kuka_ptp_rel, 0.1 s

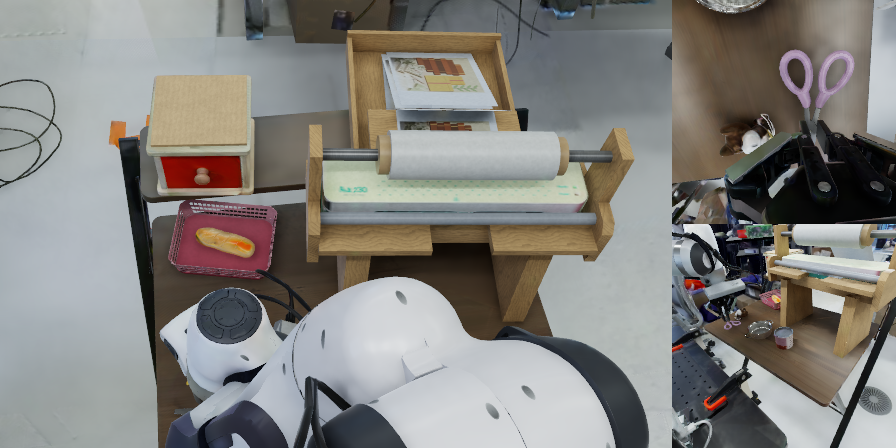R joints 12 41 14 -122 -19 166 -46, 493 284 39, 5 10 -99, -100 6 -4, 15. Camera 136 190 1093, 54 -7 -84, -4 -100 6

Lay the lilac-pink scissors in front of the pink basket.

PTP_REL {A1 -0.99, A2 -1.17, A3 1.08, A4 -0.19, A5 0.13, A6 -1.14, A7 -0.10}
GRIP(0.4)
